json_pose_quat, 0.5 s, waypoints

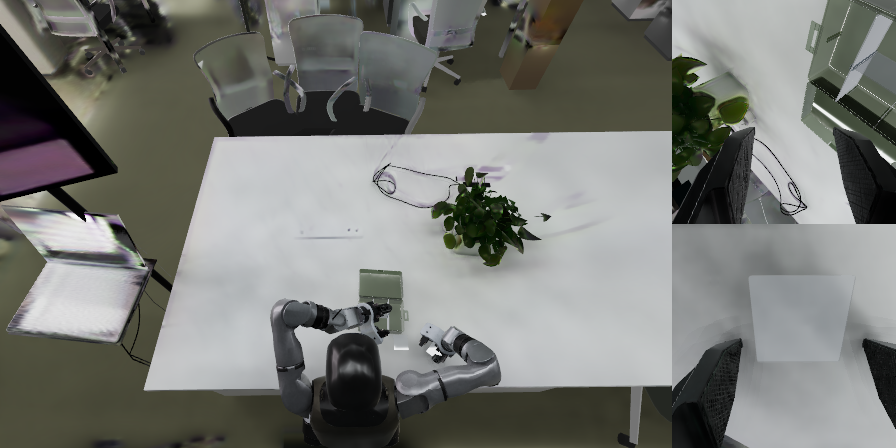R 164 -306 12, -1 -1 -100, 75 -66 0, 66. L 252 -105 175, 35 -66 -66, -3 70 -71, 44. Camera -89 29 1192, 55 1 -83, 0 -100 -2
{"right": {"position": [0.164, -0.306, 0.012], "rotation": [0.001, 0.912, 0.410, -0.006], "gripper": 0.066}, "left": {"position": [0.252, -0.105, 0.175], "rotation": [0.159, -0.081, 0.908, -0.380], "gripper": 0.044}}

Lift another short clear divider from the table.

{"right": {"position": [0.161, -0.306, 0.009], "rotation": [0.000, 0.913, 0.408, -0.008], "gripper": 0.059}, "left": {"rotation": [0.160, -0.087, 0.907, -0.379], "gripper": 0.045}}
